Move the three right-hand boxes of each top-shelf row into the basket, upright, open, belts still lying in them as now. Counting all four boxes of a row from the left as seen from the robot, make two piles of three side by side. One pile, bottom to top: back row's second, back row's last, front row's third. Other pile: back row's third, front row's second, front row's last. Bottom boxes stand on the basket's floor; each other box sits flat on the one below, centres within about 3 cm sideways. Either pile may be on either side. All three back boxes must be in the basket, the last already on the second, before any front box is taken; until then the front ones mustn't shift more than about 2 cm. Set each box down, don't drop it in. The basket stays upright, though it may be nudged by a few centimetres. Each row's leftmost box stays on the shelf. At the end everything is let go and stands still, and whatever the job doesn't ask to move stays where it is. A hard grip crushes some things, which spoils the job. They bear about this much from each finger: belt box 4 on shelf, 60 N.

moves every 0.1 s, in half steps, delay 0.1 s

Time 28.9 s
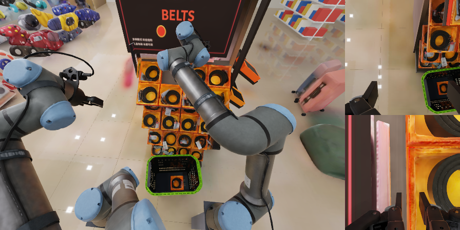C550 R544615454536579551491557418024 L409620366504588548599502490088

R500508504
R500506504
R500506504
R500506504
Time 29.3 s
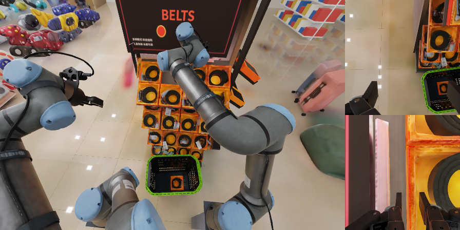C550 R544617455536579551491557418024 L409620366504588548599502490088

R500504504
R500506504
R500506504
R500506504
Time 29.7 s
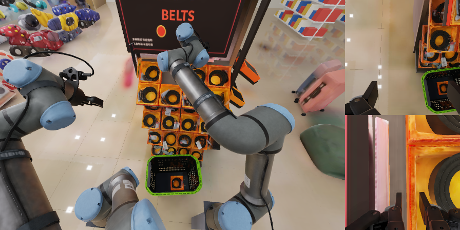C550 R544617455536579551491557418024 L409620366504588548599502490088

R500506504
R500508504
R498506504
R498506504
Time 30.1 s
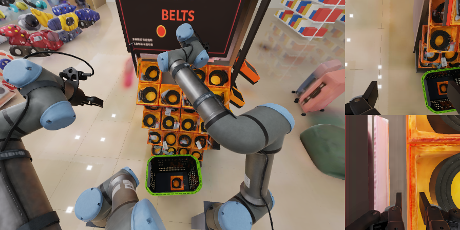C550 R544618456536579551491557418024 L409620366504588548599502490088

R500506502
R500504502
hold
hold
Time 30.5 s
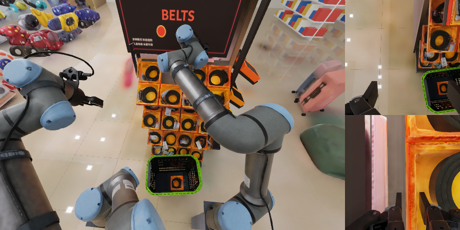C550 R544619456536579551491557418024 L409620366504588548599502490088

hold
hold
R500498502500500500476
R500496504500500500476
R500492500500500500477
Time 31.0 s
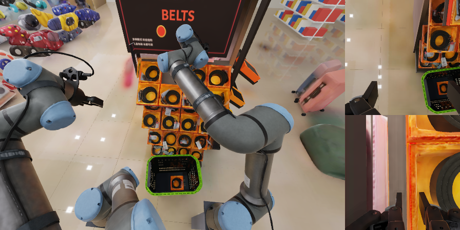C550 R544619457535579551491557418011 L409620366504588548599502490088

R499488494500500500490
R498474482500500500490
R495460474500500500490
R495444464
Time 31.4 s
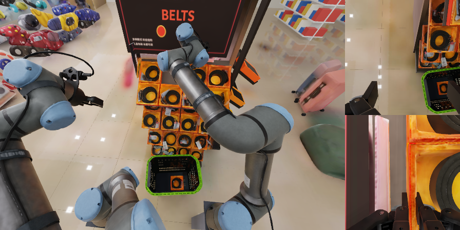C550 R544616455536579550491556418011 L409620366504588548599502490088

R494436460
R494434458
R494440462
R496462476
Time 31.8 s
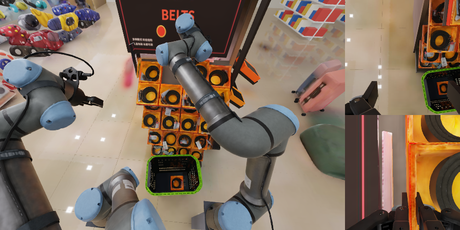C550 R543607449536579550491556418011 L409620366504588548599502490088

R499480490
R500494498
R502494498
R502496498
R500496500
R500496500
hold
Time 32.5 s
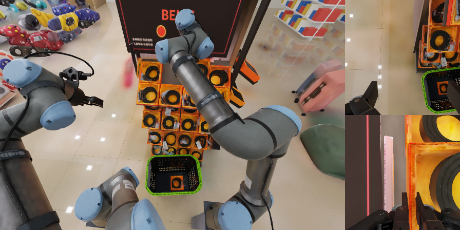C550 R542603447536579550491556418011 L409620366504588548599502490088

hold
hold
R491506489500498502490
R466522461494498505490
R432542416489496509490
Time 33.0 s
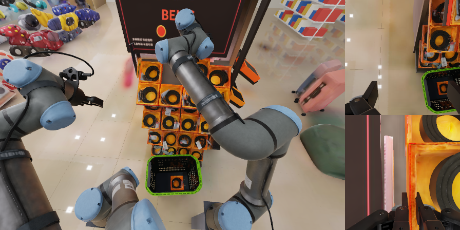C550 R541605445535579550492556417011 L409620366504588548599502490088

R405562371481496510490
R397582333477494510490
R402596305473496509490
R421604287473496509490
